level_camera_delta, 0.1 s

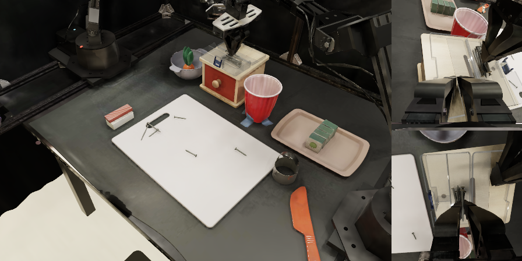R 103 480 788, -9 99 10, 73 0 69, 2. L 118 495 853, 24 58 -78, -79 -35 -50, 0. Camera 619, 0 71 70, 100 0 0

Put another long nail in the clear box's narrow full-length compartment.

R498503499499500501498 L496507498501501502500
